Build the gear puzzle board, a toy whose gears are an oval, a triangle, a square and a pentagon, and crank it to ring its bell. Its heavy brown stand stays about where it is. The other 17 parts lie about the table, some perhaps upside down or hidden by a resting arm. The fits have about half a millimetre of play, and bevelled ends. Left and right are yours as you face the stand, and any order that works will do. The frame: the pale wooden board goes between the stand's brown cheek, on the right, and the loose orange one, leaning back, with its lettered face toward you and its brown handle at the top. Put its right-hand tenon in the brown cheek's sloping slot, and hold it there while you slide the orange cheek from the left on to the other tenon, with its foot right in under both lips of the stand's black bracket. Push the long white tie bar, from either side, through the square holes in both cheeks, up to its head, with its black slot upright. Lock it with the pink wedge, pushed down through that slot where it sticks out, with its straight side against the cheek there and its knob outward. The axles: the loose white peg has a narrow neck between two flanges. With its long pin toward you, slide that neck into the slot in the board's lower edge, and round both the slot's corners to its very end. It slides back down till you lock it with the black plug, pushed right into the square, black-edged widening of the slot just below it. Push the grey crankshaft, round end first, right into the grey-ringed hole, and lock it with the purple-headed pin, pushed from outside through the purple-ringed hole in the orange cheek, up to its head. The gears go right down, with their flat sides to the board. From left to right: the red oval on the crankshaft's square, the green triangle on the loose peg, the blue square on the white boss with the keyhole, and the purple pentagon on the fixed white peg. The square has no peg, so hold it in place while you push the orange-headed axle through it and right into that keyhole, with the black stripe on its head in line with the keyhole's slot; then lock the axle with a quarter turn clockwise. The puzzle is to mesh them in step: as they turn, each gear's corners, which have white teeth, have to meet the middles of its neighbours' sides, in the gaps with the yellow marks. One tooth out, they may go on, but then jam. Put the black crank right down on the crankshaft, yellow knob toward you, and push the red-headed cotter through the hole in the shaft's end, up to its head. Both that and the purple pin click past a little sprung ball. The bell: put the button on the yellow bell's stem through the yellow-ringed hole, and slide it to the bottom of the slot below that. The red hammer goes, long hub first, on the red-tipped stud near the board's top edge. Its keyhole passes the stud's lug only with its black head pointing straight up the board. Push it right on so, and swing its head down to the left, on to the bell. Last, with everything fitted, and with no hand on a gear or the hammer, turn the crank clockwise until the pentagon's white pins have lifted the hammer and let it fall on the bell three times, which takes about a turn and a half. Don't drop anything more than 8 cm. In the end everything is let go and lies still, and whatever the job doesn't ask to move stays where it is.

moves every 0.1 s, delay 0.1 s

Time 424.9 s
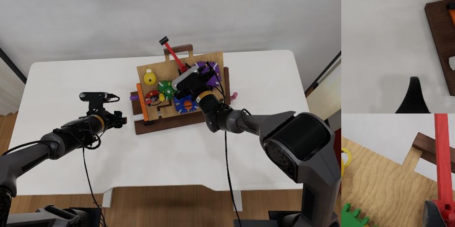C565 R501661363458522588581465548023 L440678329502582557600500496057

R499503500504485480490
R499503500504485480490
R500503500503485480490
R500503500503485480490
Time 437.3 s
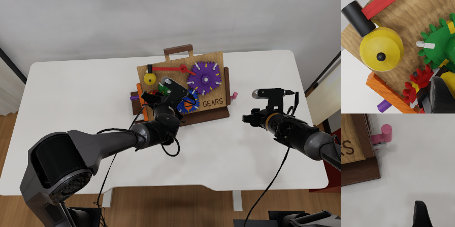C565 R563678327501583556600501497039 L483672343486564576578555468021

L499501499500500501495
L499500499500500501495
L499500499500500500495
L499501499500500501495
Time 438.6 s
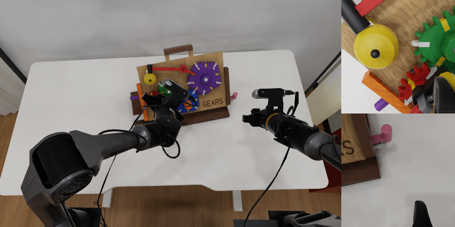C565 R563678327501583556600501497039 L483675340486565575577554468017

L496517494499499501500
L495515494
L492514493
L490513492
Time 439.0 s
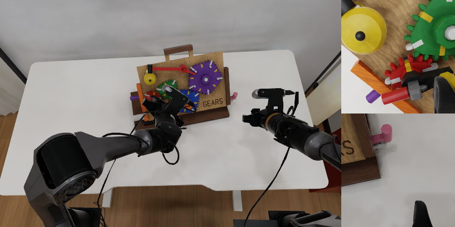C565 R563678327501583556600501497039 L482678338486564575578555468017

L488512493499499501500
L486510493
L485507494499498500500
L484505494
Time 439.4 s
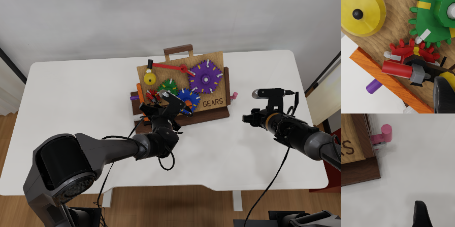C565 R563678327501583556600501497039 L479680336485563576577556468017

L484503495500498500500
L484503498
L483502501
L483501503
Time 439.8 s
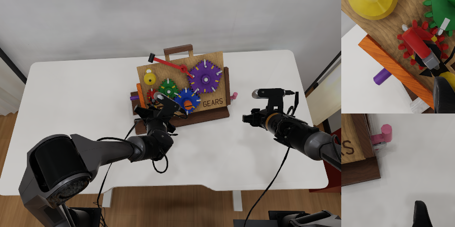C565 R563678327501583556600501497039 L476680335485563576577556469017

L482498504500499500500
L481496504
L481493506
L481490507
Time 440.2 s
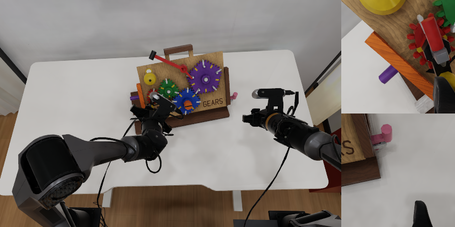C565 R563678327501583556600501497039 L472679335486563576577556468017

L483488509501498500500
L486486510
L490486510
L493485510501500500500
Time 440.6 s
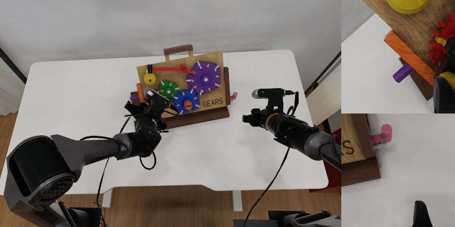C565 R563678327501583556600501497039 L469676337486563576577556468017

L496484511
L498484514
L501485516501499498500
L503485515
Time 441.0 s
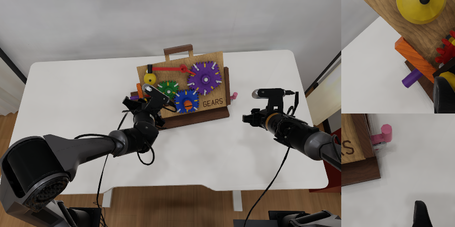C565 R563678327501583556600501497039 L468673340486563576576556467017

L507485514500500498500
L510485513
L509488509
L510492507500501498500
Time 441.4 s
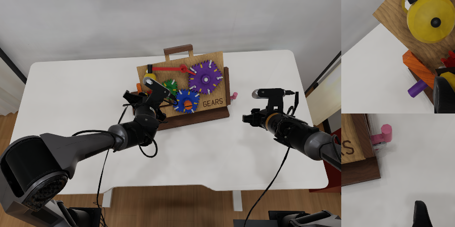C565 R563678327501583556600501497039 L470670343486563576576556468017

L509495507
L511496509
L512498509
L512498507
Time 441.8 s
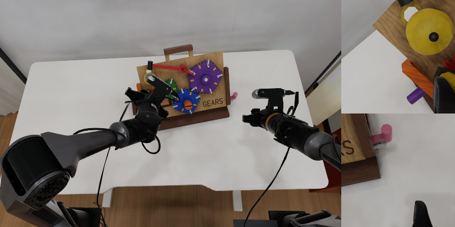C565 R563678327501583556600501497039 L472669344487563576577555468017

L512498506500502499500
L510499504
L507500503
L506499502
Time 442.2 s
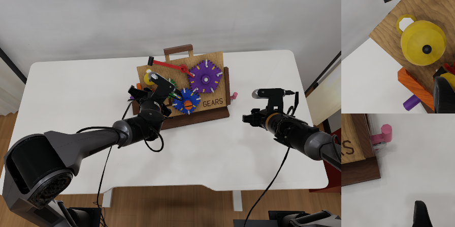C565 R563678327501583556600501497039 L474668345488563577577555467017

L505499502
L505499502
L500500500500500500500
hold
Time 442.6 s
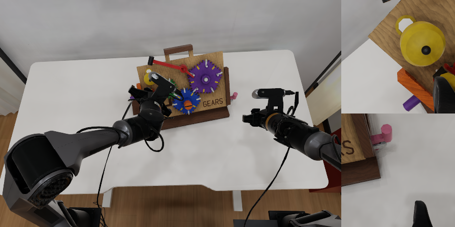C565 R563678327501583556600501497039 L474668345488563577577555467017

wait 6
L509499500
L517497499499500499500
L519500500
L518503500
L514507500499500500500
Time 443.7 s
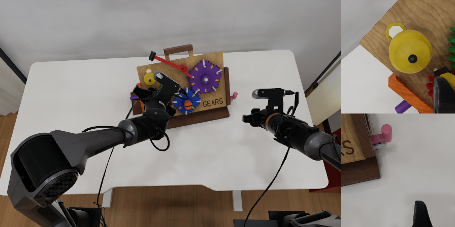C565 R563678327501583556600501497039 L478669345488564576577554467017

L512508500
L510510499
L509511498499499500500
L507512496
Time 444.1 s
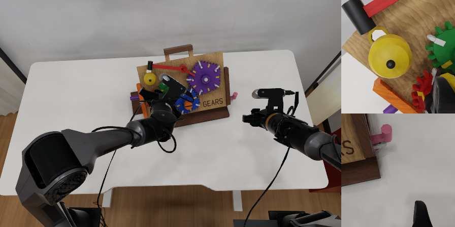C565 R563678327501583556600501497039 L482671344488564576577554466017

L505512495
L503513493499498500500
L502514492
L500515491
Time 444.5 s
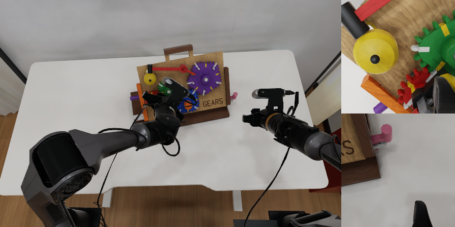C565 R563678327501583556600501497039 L484674342487564575578554468017

L498515490499500502500
L495514490
L493514490499499502500
L491512491
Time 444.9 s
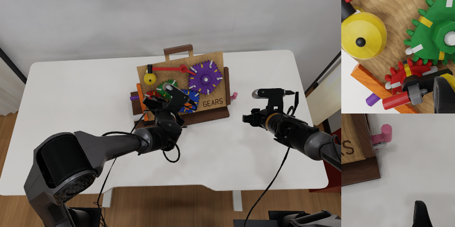C565 R563678327501583556600501497039 L483677339486565575578554468017

L490511491
L488510492500499501500
L486508492
L484506493
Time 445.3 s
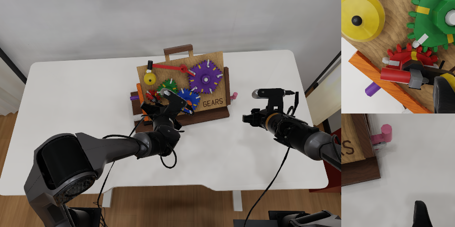C565 R563678327501583556600501497039 L480679337485564575577555469017

L483504494500499501500
L483502496
L484501497
L483500500
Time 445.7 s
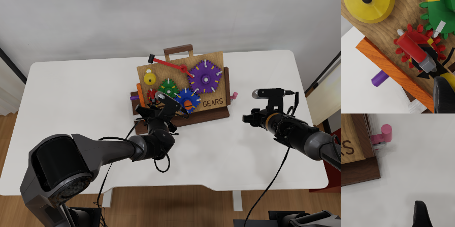C565 R563678327501583556600501497039 L476680335484563576577556469017

L483499502500499499500
L484498504
L483496504
L483493505501499500500
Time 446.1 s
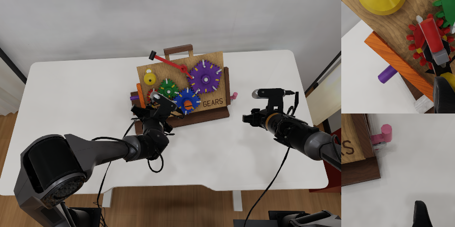C565 R563678327501583556600501497039 L473679335486564576577555468017

L482490507
L484487508
L486485509
L489485510501500501500
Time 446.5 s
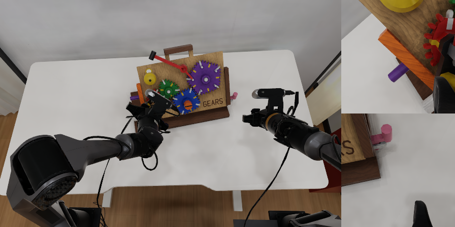C565 R563678327501583556600501497039 L470677337486563576577555469017

L492484510
L494488508
L496490507
L497492505
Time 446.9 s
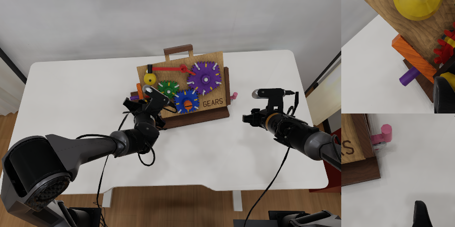C565 R563678327501583556600501497039 L469675338486563576576556467017

L497493504
L500500500500500500500
hold
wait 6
L500500500500500500514
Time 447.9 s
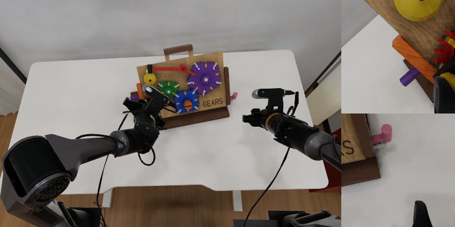C565 R563678327501583556600501497039 L469675338486563576576556467017

L500500500500500500514
L500500500500500500507
hold
hold
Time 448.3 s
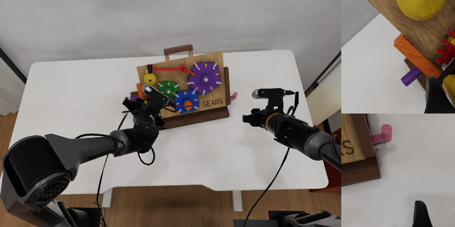C565 R563678327501583556600501497039 L468675339485563576576556468029

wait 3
L502495494
L503491488
L506480475
L506472465
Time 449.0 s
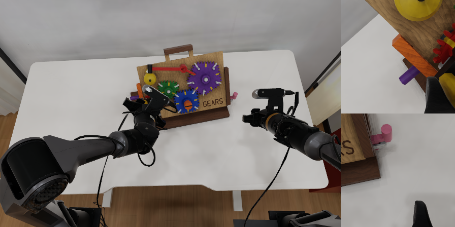C565 R563678327501583556600501497039 L470672336487563576577555468029

L506467458
L505466455
L501478469
L498490483
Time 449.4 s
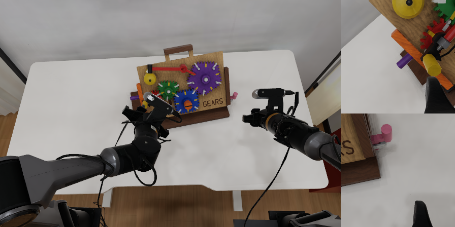C565 R563678327501583556600501497039 L473661323487563576577555468029

L497497494
L498498497
L498498497
L498499498
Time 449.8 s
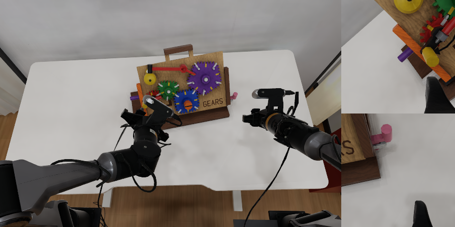C565 R563678327501583556600501497039 L472661322486563576577556468029

L499499498
hold
hold
hold
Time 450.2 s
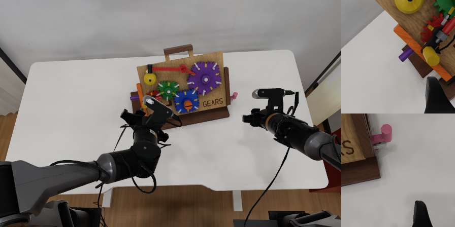C565 R563678327501583556600501497039 L472660322486563576576556468029

hold
hold
hold
hold
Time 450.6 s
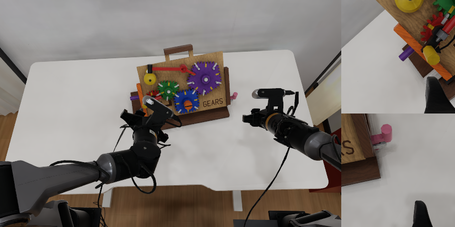C565 R563678327501583556600501497039 L472660322485563576576556468029

hold
hold
hold
hold
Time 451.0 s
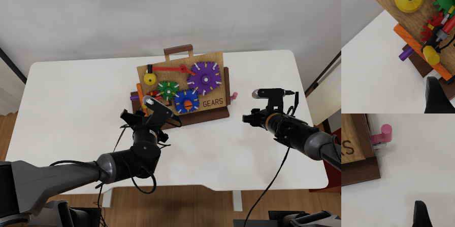C565 R563678327501583556600501497039 L472660322485563576576556468029

hold
hold
hold
hold
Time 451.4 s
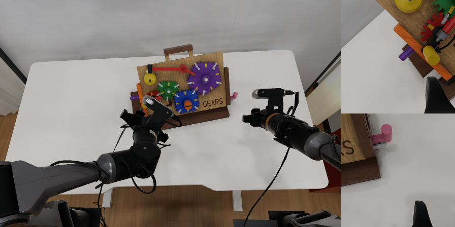C565 R563678327501583556600501497039 L472660322485563576576556468029

done
